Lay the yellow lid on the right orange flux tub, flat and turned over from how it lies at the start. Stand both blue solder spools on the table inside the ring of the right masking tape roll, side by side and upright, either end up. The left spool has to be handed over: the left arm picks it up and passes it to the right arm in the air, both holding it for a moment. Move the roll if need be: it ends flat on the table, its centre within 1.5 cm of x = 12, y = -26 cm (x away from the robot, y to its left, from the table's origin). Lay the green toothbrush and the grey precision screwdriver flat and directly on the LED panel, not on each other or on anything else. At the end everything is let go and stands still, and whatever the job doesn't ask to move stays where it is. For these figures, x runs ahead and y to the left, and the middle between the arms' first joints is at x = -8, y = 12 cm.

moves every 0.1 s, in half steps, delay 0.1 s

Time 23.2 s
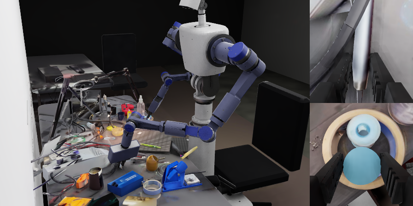C520 R486717773455589511525501597034e598646801 L453723623478590537586500552016e556658581

R500506500
R500506500
hold
hold
hold
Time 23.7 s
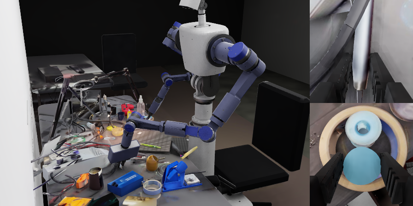C520 R487718773455589511525501597034e599645802 L453723623478590537586500552016e556658581

hold
R500500500500502500514 L515496510
R500500500500502500507 L534492519
R498480499 L544492525
R496458499 L546490526
R478442496 L539460521
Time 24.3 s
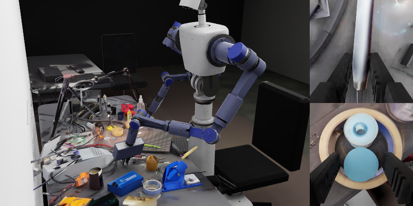C520 R487714773455589511526500597041e597647799 L461721628478590537586500551016e561661581

R460432492 L532434518
R429458472502498507500 L532438533500494500490
R405486456504496512500 L538448548500488500490
R397502449503496514500 L549472574500480500490
R391512443501496515500 L556492597499472502490
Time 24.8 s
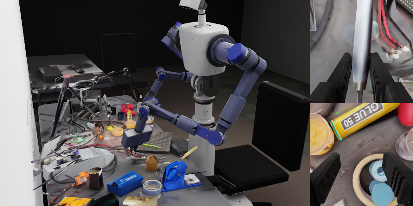C520 R471706767451586512523500597040e587655790 L470708636475591534581500558016e568664583

R390518445501496513490 L560500603500470500490
R389522448503498514490 L562504604503468499490
R393522450504498512487 L561502606502468501490e562526598
R400524452502496511490 L563502606500468500490e560518603
R423518465501498509491 L561502601500470500490
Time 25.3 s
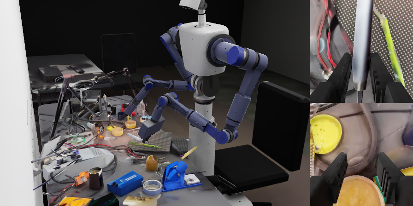C520 R442712753440579512520499598025e567666778 L485708663466590525559500580016e581671604

R445512475500498504494e461508473 L554500595500472500490
R473506486 L543500574500480500490
R493500495 L531498554500486500490
L516500527500492500490
L504500508
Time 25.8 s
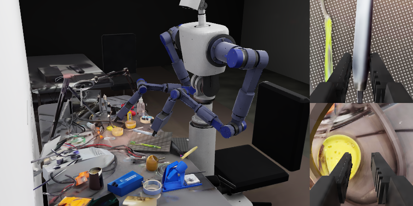C520 R432714749437577512518500598018e558668774 L497708683461590517542500591016e591672622

hold
hold
R489518500 L500520500
R478538501499500502500 L500540500
R480536501 L501542498
R486528503 L501538498
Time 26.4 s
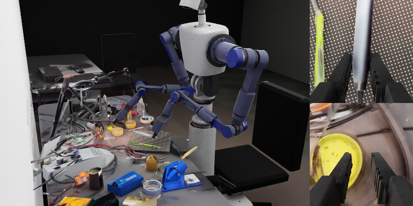C520 R430719749437577512518500598018e556668774 L497713684461590517542500591016e593672622

R489522500 L500530500
R491516501 L500522500
R496508500500500500482 L500510500
R500502500500500500482
R500502500500500500494
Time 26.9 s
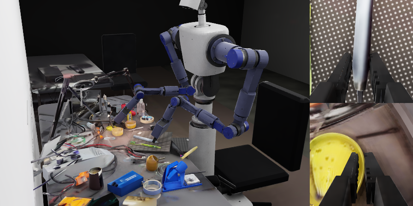C520 R427723749436576511518501598003e554669775 L497719683461590517542501591016e594673620

hold
hold
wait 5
R503494516 L500500500500500500515
R503490531 L500500500500500500515
R510484538 L500476500500500500510
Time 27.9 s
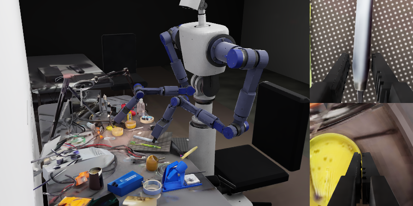C520 R427722752436576511518501598001e555670777 L497719683461590517541500591030e593673621

R515478540 L500454500
R526462527 L500432494
R537450516 L499416485
R559448501 L495424451504500500500
R578450491 L493440421508498496500
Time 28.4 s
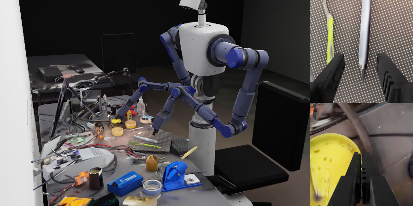C520 R436711758436576512518500598001e562668783 L497701680461590519542499591030e592672622

R574456468496492500499 L488456434529486490500
R566464448492484499499 L482466455549476482500
R553474415487470500499 L478470466561472478500
R541482389482460502499 L474472473568468478500
R537484382480458501499 L475474476570468477500
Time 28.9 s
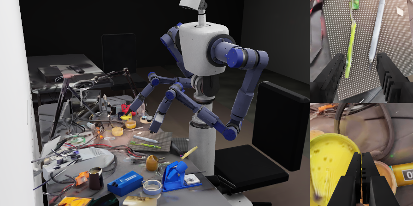C520 R452703743436576495502508600001e573664787 L493692666468583546522459589030e592673620

R536486379478458501499 L475472476568468476500
R534484378478458501499 L475472480566470477500e498498533
R537484377478456501499e457518531 L474474478563472479500
R534482378480456501499e446520525 L481480482549478484500
R534482378478458501499 L487484489534484489500
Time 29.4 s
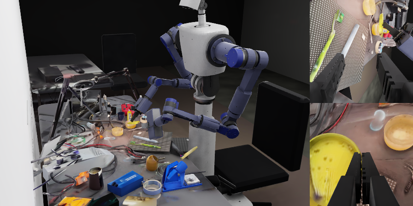C520 R463699710446572455462527588001e565667799 L487686660464550579487414549030e593673626

R533484382480460501499 L494492493517492494500
R535484387480460501499
R526486414485470501499
R517490438489478500499
R507496470496488500499
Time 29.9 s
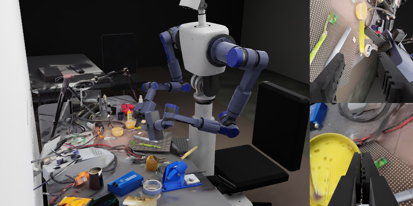C520 R471696682466562429435539565001e548672802 L486684659461542582482409538030e593673628

R500498494
hold
hold
L490512520
L480524537497500501500
L478526543
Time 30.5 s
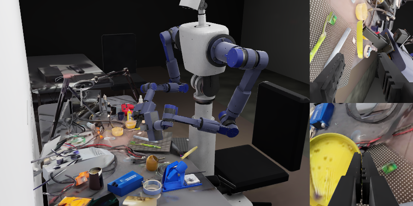C520 R472695680468561427433540562001e544673802 L483687662461543582481409538030e593672630

L479526546
L480522542
L484518537
L491508518500500500470
L499502504500500500470
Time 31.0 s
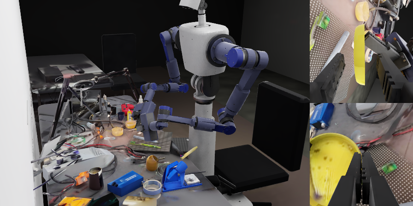C520 R472695680468561427433540562001e544673802 L479692671461543582481410538024e591671634

L500502500500500500483
L500500500500500500494
L500500500499500502494
L500500500499500502494
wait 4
R500500500500500500514
R500500500500500500513
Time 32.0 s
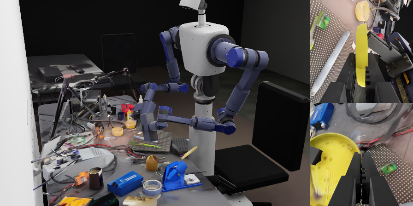C520 R471695680468560427433540562004e544673802 L478692672461543581482410539007e591671634

R500500500500500500507
hold
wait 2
R495478509
R490458520501502498500
R487460523507510481510 L496502505487508519494
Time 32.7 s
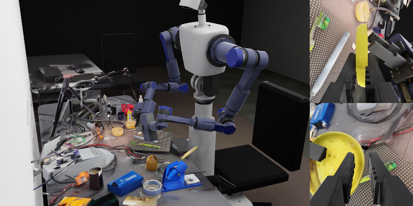C520 R472692681469561427433540562013e543673800 L478692672461543581482410539007e591671634

R487472525514514469510 L495504509473518537494
R485480524522522453521 L493506514457528559494
R482488525528530436517 L489508517446534576494
R482488525529532432524 L492508523443536579494
R480488525529532434518 L490508520442536581494
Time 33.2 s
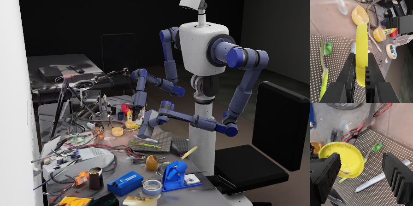C520 R468687689488584446467548582045e534672777 L476693676455549574538435566007e594672628

R483488523528530436523 L490508520441538578494
R483486522525528437516 L489510519438538575494
R487488517520522452514 L489510519433542571494
R490492511514516467508 L491508518429546565494e476502432
R494496504506506483500 L490508520425548564494e465500434
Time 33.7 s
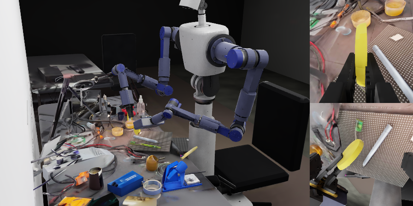C520 R464685695525591466513532594079e515662751 L473695682444554563582523553007e597673616

L488508521423548563494
L486508516427544560494
L486506516430542557494
L491504512445532544494
L493502508463524531494
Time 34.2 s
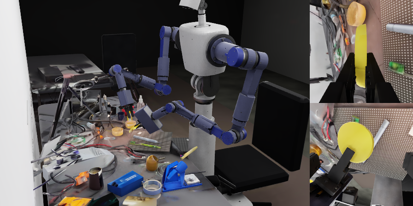C520 R463685695529590467516529594081e513661749 L470697687435558549558579482007e588673603

L495502502481512516494
hold
hold
hold
hold
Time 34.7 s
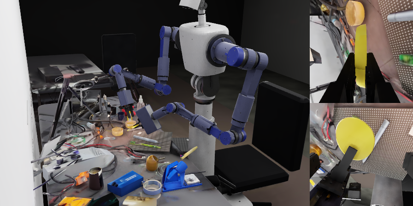C520 R463685695529590467516529594081e513661749 L469697687432557546547582467007e586672600

R500520487501500503500
R503538475
R505542474
R502540477
R506536483
R511534487
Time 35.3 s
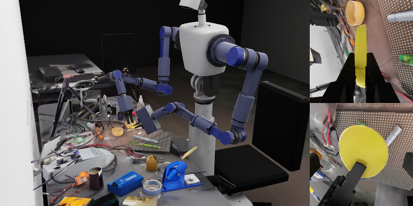C520 R463693689527591467515530594081e515661749 L469697687432557546547582467007e586672600

R510528491
R507522492
R504512495500502500472
R500504500500500500472
R499502502502500501484
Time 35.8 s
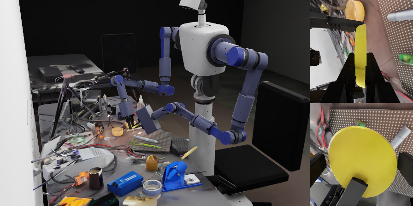C520 R465699688527591468516529594065e518662750 L469697687432557546547582467007e586672600

R500500500500500500489
R500500500500500500489
R500500500500500500489
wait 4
L500500500500500500524
L500500500500500500524
L500500500500500500515
hold
